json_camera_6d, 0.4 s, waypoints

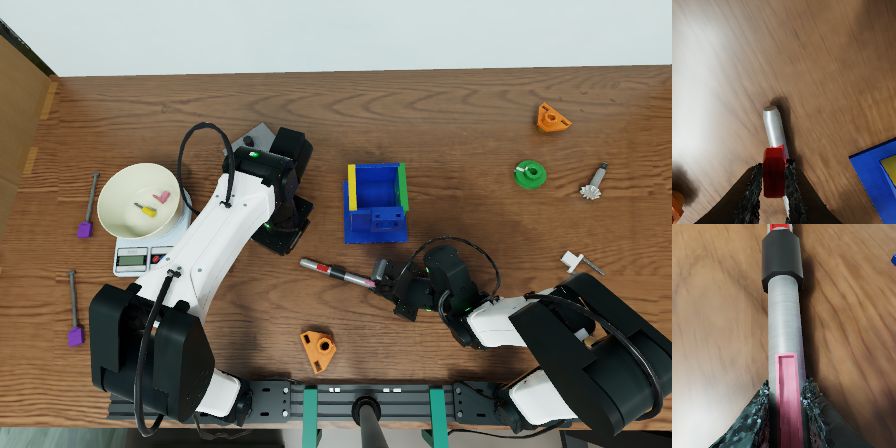R 83 127 787, -74 -3 67, 32 -89 32, 16. L -85 27 716, 5 38 92, 50 -81 31, 8. Camera 799, -4 -34 -94
{"right": {"position": [0.083, 0.127, 0.787], "rotation": [-0.587, -0.450, -0.673, 0.320, -0.893, 0.318], "gripper": 0.016}, "left": {"position": [-0.085, 0.027, 0.716], "rotation": [-0.867, -0.443, 0.226, 0.495, -0.812, 0.309], "gripper": 0.008}}

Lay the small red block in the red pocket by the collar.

{"right": {"position": [0.083, 0.126, 0.787], "rotation": [-0.587, -0.451, -0.673, 0.320, -0.892, 0.318], "gripper": 0.000}, "left": {"position": [-0.033, 0.053, 0.740], "rotation": [-0.943, -0.296, 0.154, 0.331, -0.888, 0.318], "gripper": 0.000}}
